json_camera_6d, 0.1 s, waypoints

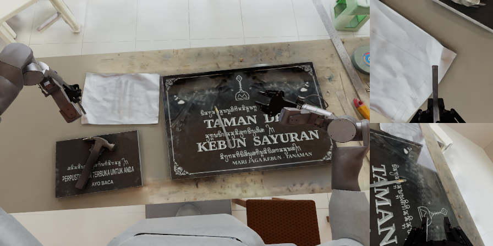R 261 -85 788, -71 -37 60, 22 -92 -32, 28. L -408 -88 857, 2 26 97, -82 55 -13, 8. Camera 855, -2 -26 -96
{"right": {"position": [0.261, -0.085, 0.788], "rotation": [-0.668, 0.094, -0.738, 0.221, -0.922, -0.317], "gripper": 0.028}, "left": {"position": [-0.408, -0.088, 0.857], "rotation": [0.569, 0.791, -0.227, -0.822, 0.554, -0.129], "gripper": 0.008}}

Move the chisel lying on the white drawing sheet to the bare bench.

{"right": {"position": [0.248, -0.074, 0.792], "rotation": [-0.691, 0.277, -0.668, -0.026, -0.933, -0.360], "gripper": 0.028}, "left": {"position": [-0.457, -0.085, 0.860], "rotation": [0.542, 0.808, -0.232, -0.840, 0.529, -0.123], "gripper": 0.000}}
